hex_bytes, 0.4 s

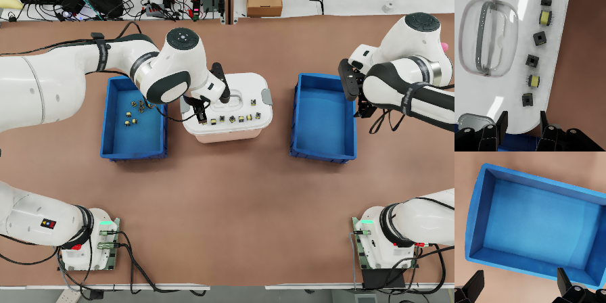R 414 800 462, 0 100 1, -12 -1 99, 90. L -96 814 436, 1 100 1, 27 1 -96, 44. Camera 1040, -1 94 35, 100 1 0

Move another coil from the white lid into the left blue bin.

8008008008008008000007F98019647F77FE7FB81C
